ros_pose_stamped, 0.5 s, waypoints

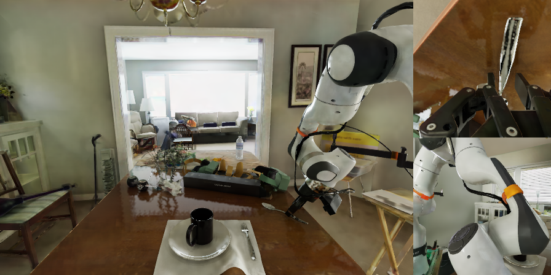R 393 -385 22, 50 -4 -87, 9 100 1, 33. Camera 197 445 514, 61 -77 -20, -78 -62 -1
pose: {position: {x: 0.3926, y: -0.3849, z: 0.0223}, orientation: {x: 0.046, y: 0.965, z: -0.006, w: 0.259}}
gripper: {position: 0.0326}

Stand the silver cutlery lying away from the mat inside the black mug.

pose: {position: {x: 0.4007, y: -0.3898, z: 0.0115}, orientation: {x: 0.037, y: 0.963, z: -0.004, w: 0.266}}
gripper: {position: 0.0324}
